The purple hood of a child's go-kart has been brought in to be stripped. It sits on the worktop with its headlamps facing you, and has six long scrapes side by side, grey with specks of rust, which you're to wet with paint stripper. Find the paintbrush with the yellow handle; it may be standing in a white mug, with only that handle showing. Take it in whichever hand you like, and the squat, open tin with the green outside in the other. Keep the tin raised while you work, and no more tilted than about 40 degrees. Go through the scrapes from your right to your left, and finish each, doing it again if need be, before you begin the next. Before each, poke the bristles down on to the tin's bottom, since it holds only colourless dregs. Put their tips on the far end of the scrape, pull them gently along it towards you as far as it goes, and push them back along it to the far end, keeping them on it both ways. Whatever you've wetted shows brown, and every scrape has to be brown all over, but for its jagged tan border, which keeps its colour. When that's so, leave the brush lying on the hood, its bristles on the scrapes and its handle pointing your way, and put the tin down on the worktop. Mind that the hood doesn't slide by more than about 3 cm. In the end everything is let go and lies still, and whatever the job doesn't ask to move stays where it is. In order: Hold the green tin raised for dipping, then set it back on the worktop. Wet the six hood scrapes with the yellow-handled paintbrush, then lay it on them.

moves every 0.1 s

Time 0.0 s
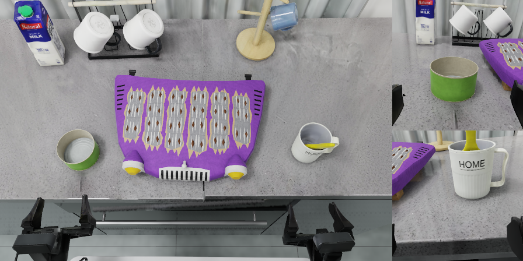C564 R570699298494521597600506505100 L422692301497507600600495504100

R501496503497501500493 L498500507495499500494
R501492506493501500493 L495500514489498501494
R502484510491502500490 L492498523485497502489
R503474513491503500493 L490489530485496503492
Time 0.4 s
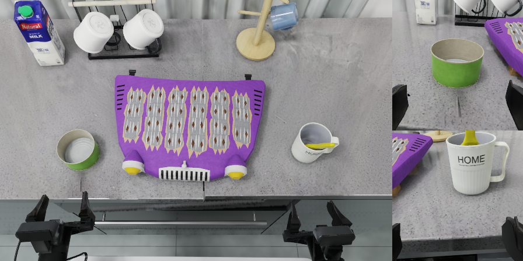C564 R571698299495530595600507503089 L421697305495525597600496506089

R504470517490503500489 L487484535485497505489
R504469519489503500492 L486484538485497505492
R505468521488503499490 L487485537484498506489
R505468521487504499493 L487487535483500506493
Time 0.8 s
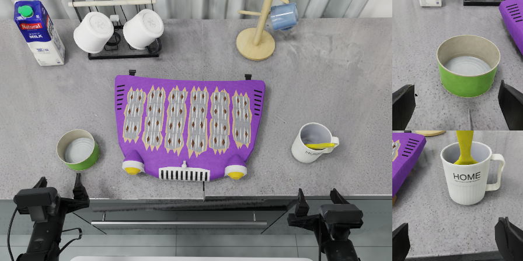C564 R572689305498543590600507499075 L418695316491544589600503509076

R506468520487504499489 L488490533481501506490
R506470519487505499492 L488493532480502505492
R506471518486505498490 L489494531480503502489
R506471518486505498493 L490495531480504499492
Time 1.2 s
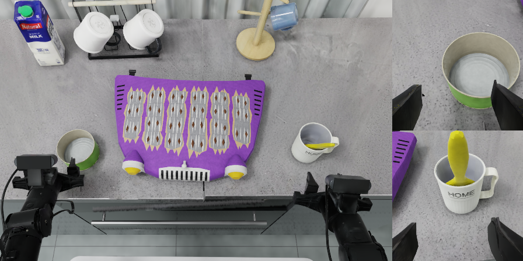C564 R574680311502557582600506493062 L414696326489564576599511504062

R506473516487505498489 L491495530481505496489
R505477513489505498492 L493494526484506495493
R504481510491504498500 L495493521488506494500
R504485508493504498493 L498493516491506494492
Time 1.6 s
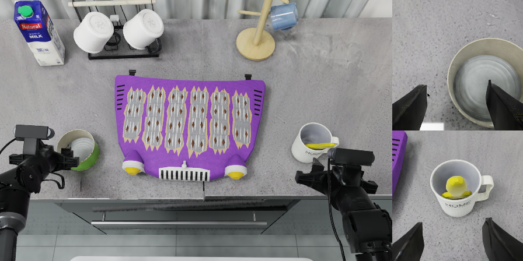C564 R574675317506568573599504488051 L411698335496579562600508497052

R504486506495503498493 L499492513494506495492
R504487504496503498500 L501491510496505495500
R505488502497503497500 L502489508497504496500
R505489501497502497500 L502489507498504496500
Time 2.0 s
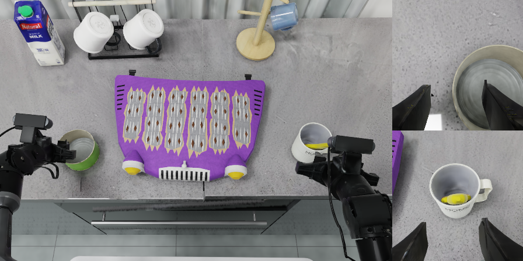C564 R574672319508571570599503486046 L409699339501583556600505491047

R505489501497502498500 L503488506498504495500
R505489501498502498500 L503488506498504495500
R504490500498502498500 L504487504499503496500
R503492498 L506486501500502496500
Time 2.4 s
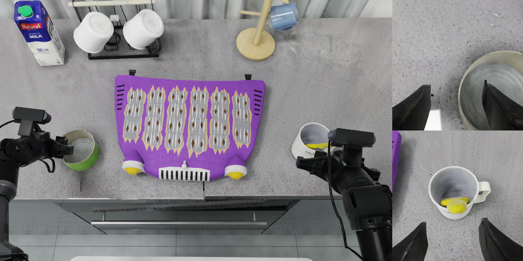C564 R575671321509573567599502485046 L408700341504585553599503488047

R504493497 L507486499501501496500
R504493497 L507485498502501497500
R505493497 L507485498502501497500
R505493496 L507485498502501497500
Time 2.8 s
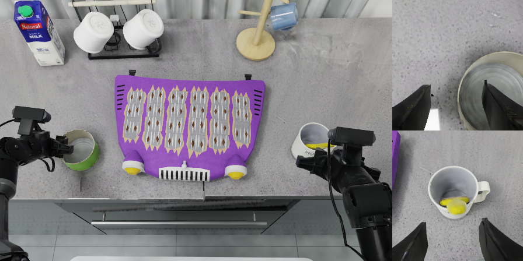C564 R575671321510574567599501484046 L408700342505585552599502488047

R504494497 L506486498502501497500
R503495497 L504489498
R501496498 L502493499
R500497498 L501497499
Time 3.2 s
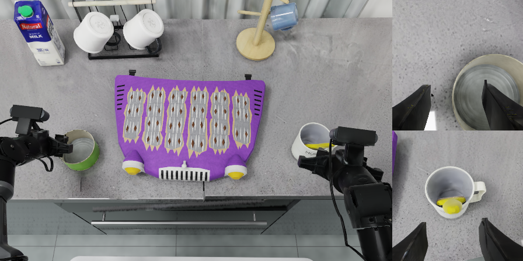C564 R576670320511574566599500484046 L409697341507584553599500487047

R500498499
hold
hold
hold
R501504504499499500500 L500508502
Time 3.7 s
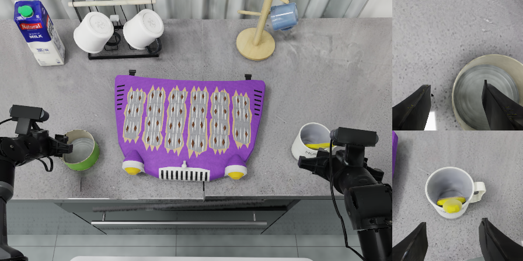C564 R576669320511574567599500484046 L410696341507584553599500487047

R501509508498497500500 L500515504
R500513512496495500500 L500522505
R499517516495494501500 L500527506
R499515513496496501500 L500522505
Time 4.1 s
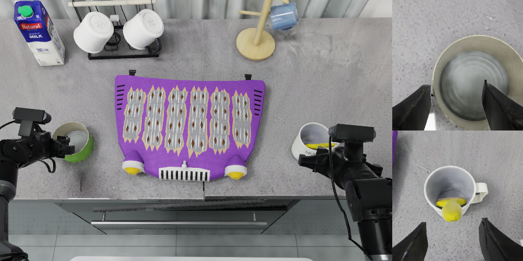C564 R576672322508576565599499488046 L409701342507584554599500488047

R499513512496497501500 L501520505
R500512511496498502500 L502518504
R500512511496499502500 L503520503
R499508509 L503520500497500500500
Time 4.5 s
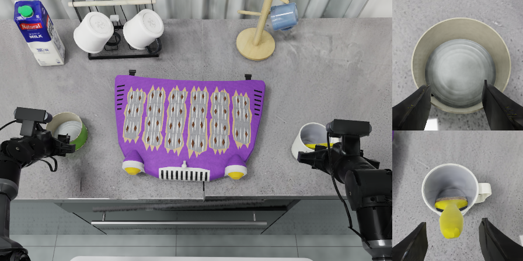C564 R577676325507579561599499489046 L408702345505582558599502488047

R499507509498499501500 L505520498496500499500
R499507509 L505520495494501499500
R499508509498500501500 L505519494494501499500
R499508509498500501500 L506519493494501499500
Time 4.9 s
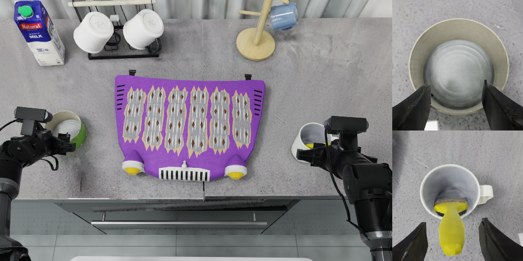C564 R577678327507580559599499490046 L408702346504581558599502489047

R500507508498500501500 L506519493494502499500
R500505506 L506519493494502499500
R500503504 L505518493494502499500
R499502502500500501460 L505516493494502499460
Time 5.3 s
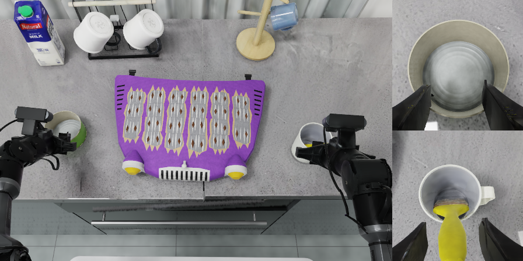C564 R577679328507581558599498490039 L408703346504581559599502490039

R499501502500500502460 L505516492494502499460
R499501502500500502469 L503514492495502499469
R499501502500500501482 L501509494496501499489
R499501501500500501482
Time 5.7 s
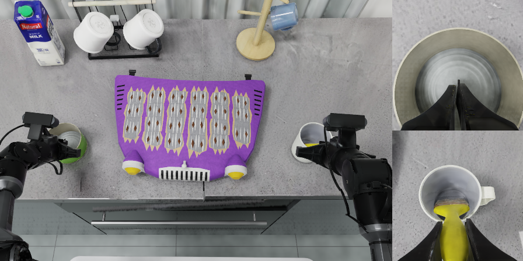C564 R577679328507581558599499490018 L410709343507585552599499487000

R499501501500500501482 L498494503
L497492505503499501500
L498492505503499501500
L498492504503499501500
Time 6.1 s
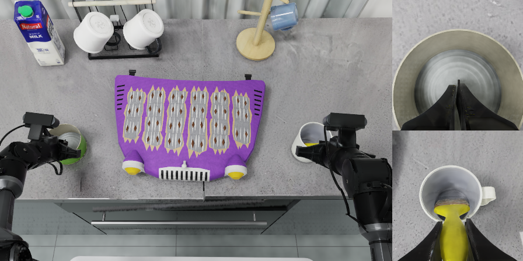C564 R577679329506581559599499490018 L410709343507585551599500487000

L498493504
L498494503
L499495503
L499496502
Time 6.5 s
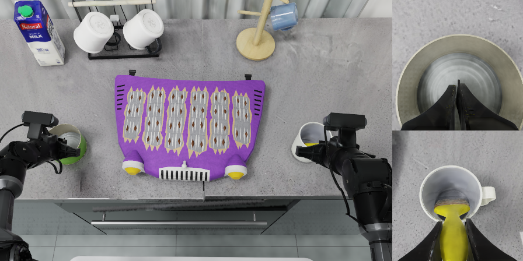C564 R577679329506581559599500490018 L410708343507585553599500487000

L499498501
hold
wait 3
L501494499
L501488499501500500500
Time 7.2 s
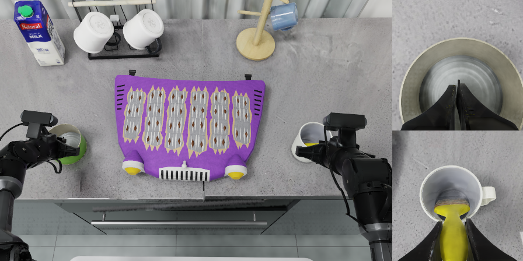C564 R577679329506581559599500490018 L410706344506584554599501488000

L499478498502499500515
L498473496502499500515
L491477496500497500526
L485485497499496499517
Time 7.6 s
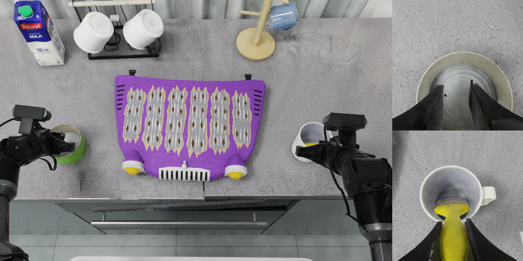C564 R577679329506581559599500490018 L408698344505582557599502489026

L483492498498495499508
L485497498497495499517
L487501499497496499516
L488504499496496499508
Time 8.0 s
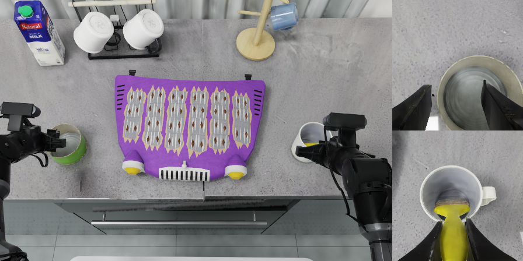C564 R577679329506581559599500490018 L404695344502582557600502494045

L489506499496497498500
L489506499496497498500
L489506499497497498500
L490505500497497499500
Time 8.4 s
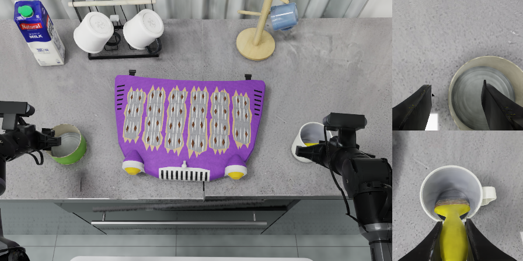C564 R577679329506581559599500490018 L401695344501583556600502497045

L493506500497498499500
L496506499497498499500
L498506499498499499500
L498506498
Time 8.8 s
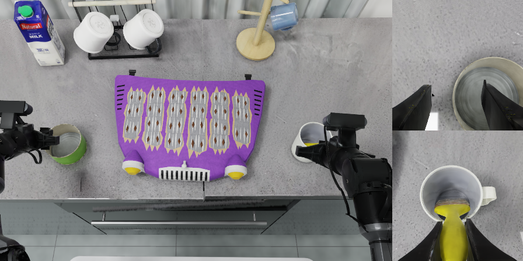C564 R577679329506581559599500490018 L400695345500583555600502498045

L498506499
L498506499
L499505499
L500504499
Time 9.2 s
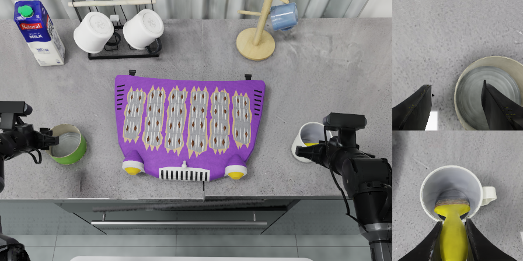C564 R577679329506581559599500490018 L399696344500584555600501498045

L500502499
hold
hold
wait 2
L502508502499500499500
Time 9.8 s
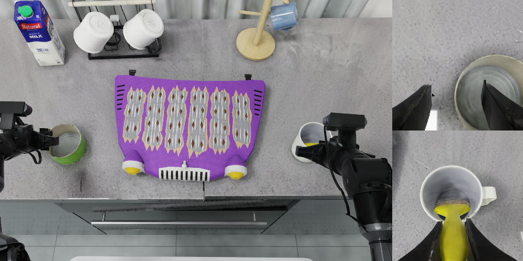C564 R577679329506581559599500490018 L399696344500584554600501498045

L503515503
L503520504
L502518506
L502514506
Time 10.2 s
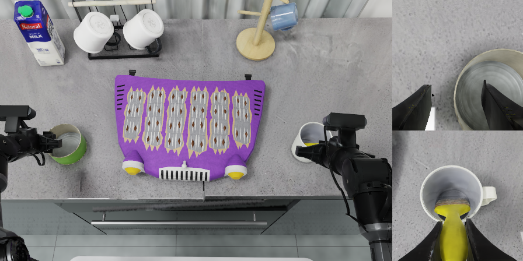C564 R577679329506581559599500490018 L399702344501585552600500499045

L502509506
L502507505
L502507505
L502507504
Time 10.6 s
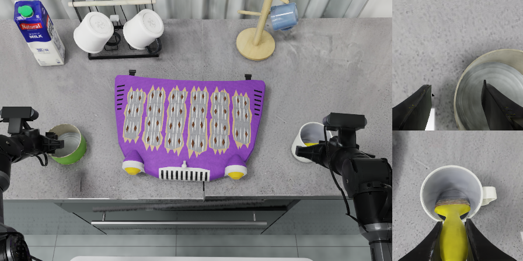C564 R577679329506581559599500490018 L399705345501585553600500499045

L502508504
L503508504
L503505504
L503502503
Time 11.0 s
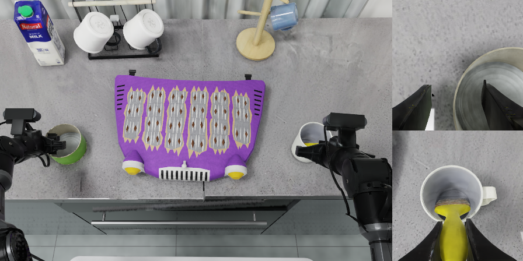C564 R577679329506581559599500490018 L399708346501585553600500499045

L502499503
L502499502501501500460
L502499502501501500460
L502499502501501500470
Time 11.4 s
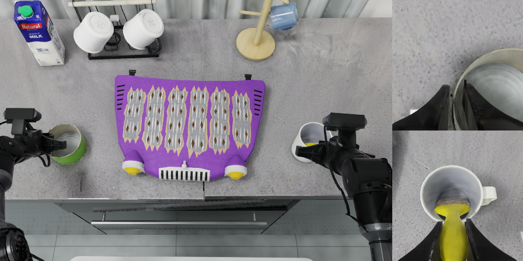C564 R577679329506581559599500490018 L399708346501585553600500498009

L501499501501500500490
L501499501500500500495
L500500500500500500495
L500500500500500500495
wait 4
R500491499 L500491500
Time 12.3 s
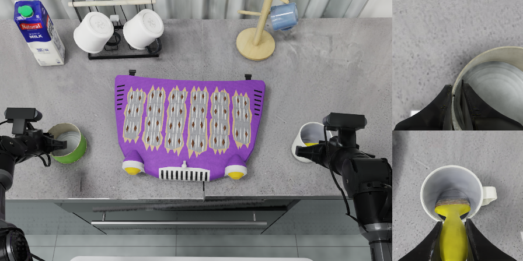C564 R577679329506581558599500490018 L400708347501585553600500498007

R500482498 L500483501
R500466498 L500467501501500500495
R500452498 L501454501
R500442494506499500490 L508447501
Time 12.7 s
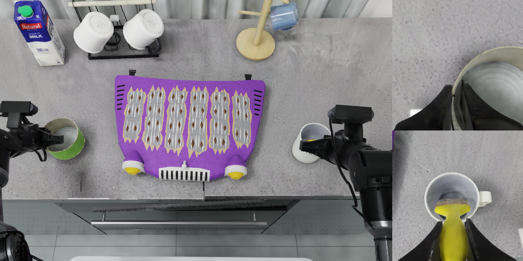C564 R577670328506582557599500490018 L400700347502585553600499498007

R499438490510499500490 L514446500503501500495
R499442486514499500490 L521456501503506502495
R498443483517499500490 L525465502503511504495
R498453485516499500490 L522475503503511504495
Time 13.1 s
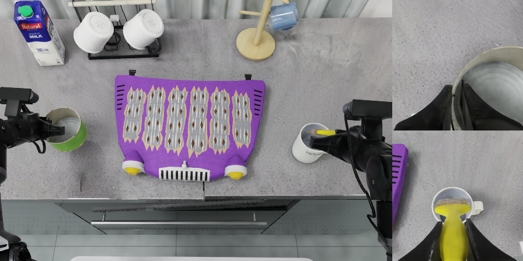C564 R577655325506575566600500490018 L406688348505584554600500491006

R490461483516496499490 L527480504504515505495
R483466482516494499490 L532481505505518506495
R473473480514489497490 L538482506506520506495
R468481482512486496490 L542483506506519505495
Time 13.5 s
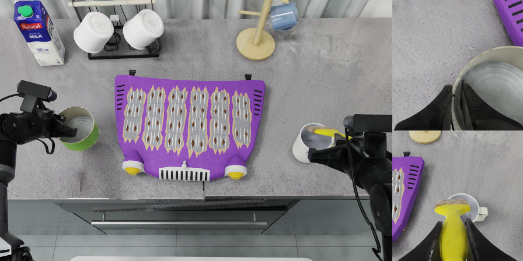C564 R571647319502567575600498499018 L417685350511583555596506472006

R465487483511484495490 L543484505506519504495
R464489484510483495490 L543484505507518504495
R464489484511482495490 L542484506507518504495
R464489484511482496490 L542484506507518504495
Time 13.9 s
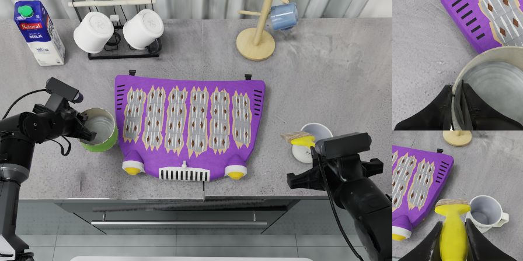C564 R558647312489562578598491520018 L431684350519582554587511453006

R464489484511481496490 L542483506508518504495
R464489485511481496490 L542484506508517504495
R464489485512481496490 L542486507508517503495
R465490485512482496490 L542486507508517503495
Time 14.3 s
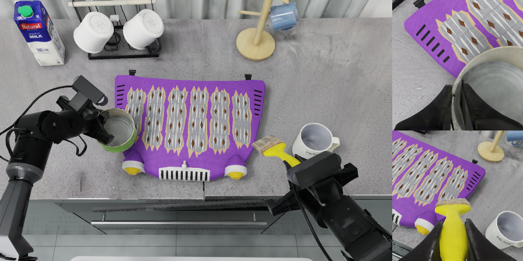C564 R544646306473557578589484543018 L445681351527580553575517436006

R466489486512483496490 L542487507507517503495
R466489487513484496490 L542487507507517503495
R467489489513486496490 L542486506507517503495
R468489490513487496490 L543486505507517503495
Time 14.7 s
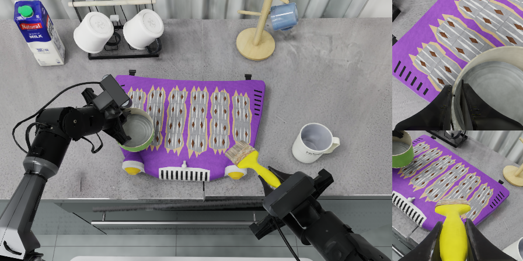C564 R532645299458551575577476559018 L459680352534579551560524424006

R480490496511493497490 L543487503507517503495
R490492502508498498490 L543487502506517503495
R497493506506502499490 L542487501506517503495
R500493507505502499490 L542486500506517503495
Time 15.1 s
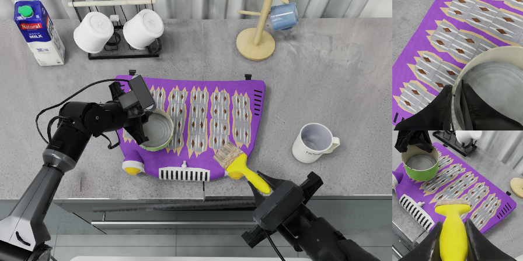C564 R527645298455549575574473562018 L473678352541578547543529415006

R500493507505502499490 L542485499507517503495
R500493507505502499490 L542485499507518503495
R500494504504501499490 L542484498507518503495
R500495502502501501490 L541484497507518503495
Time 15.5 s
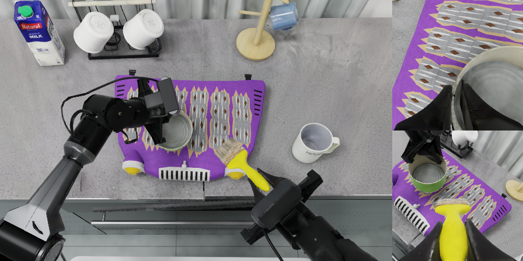C564 R527644299456547577574470561018 L487677351547578542524534409006

R501496499500500502490 L542483496507517503495
R501497498499500503490 L540482496507517503495
R501497498 L527483497505512501495
R502497498 L522483496505511501495
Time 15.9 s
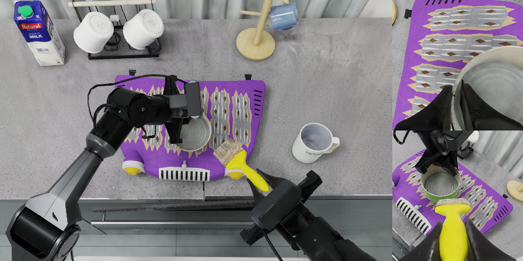C564 R527644298455547576574471561018 L499677350550579536507537408006

R502497498499499502490 L521483496505510501495
R503497498 L521482496506510500495
R503497498 L518482495505508500495
R503496498499499503490 L514482496505507499495
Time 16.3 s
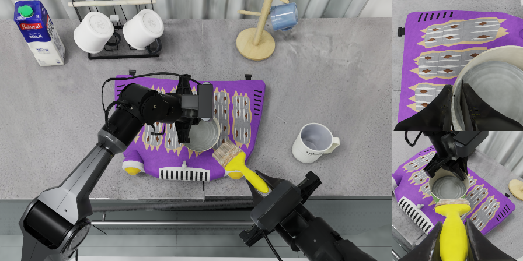C564 R527644298455548575574472562018 L506676349552579532497539408006

R503496497499499503490 L511482497505506499495
R503495497499499503490 L509482497505505499495
R502495498 L509482496505505499495
R502496498 L509481496505504499495
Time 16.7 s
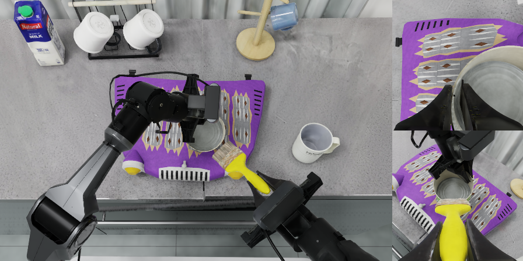C564 R527644297454548575574474562018 L509676349553579530492540409006

R502496498 L509481496505504499495
R502496498 L508481496505504498495
R502496499 L504482497504503498495
R502496499 L501481497504502498495
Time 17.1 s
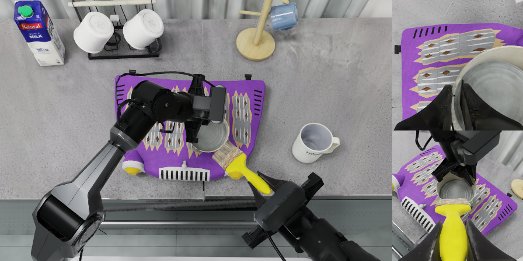C564 R527643297453547575574474562018 L512676349553580529488541410006

R501497500 L500481497504501498495
L500481497504501497495
L500481497504501497495
L500481498504501497495
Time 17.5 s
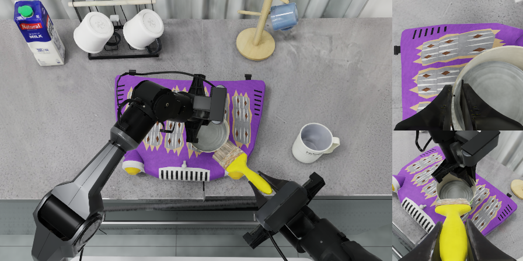C564 R528643297453547575574475562018 L512676349553580529487541410006

L500482498503500497495
L500484498503500497495
L499489498
L500495499
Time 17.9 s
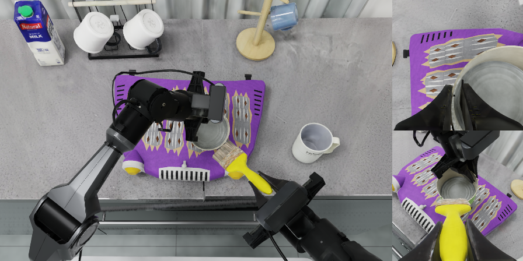C564 R528643297453547575574475562018 L512671348555578531488544411006

hold
L500502501
L500502501
L500502501
L500502501
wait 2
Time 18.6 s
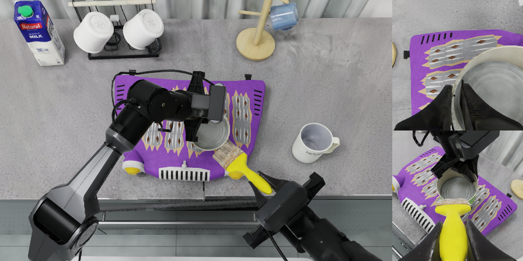C564 R528643297453547575574475562018 L512671348555577531488544411006

hold
hold
R493497507
R487493513501499501490
R480495522502498500490
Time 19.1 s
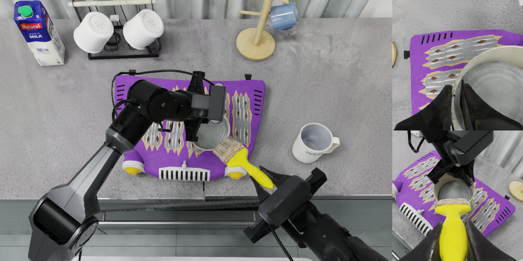C564 R527641300453545576575476561018 L512671348555577531488544411006

R476500526503497500490
R476512527502497500490
R477520526500497502490
R482524525500497503490
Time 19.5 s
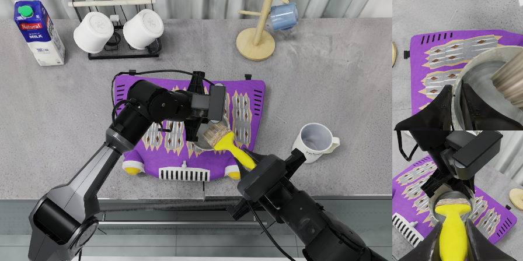C564 R521645310453545576575473561018 L512671348555577531488544411006

R483527524499497504490
R486526520499498504490
R489524516499498505490
R494514507499499504490
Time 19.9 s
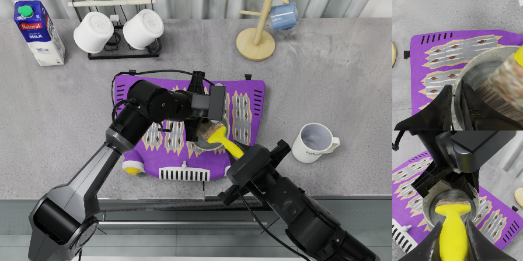C564 R519654317453545576574473561018 L512671348555577531488544411006

R498505500499499504490
R500491492499499504490
R502481487500499504490
R507471478499499503490
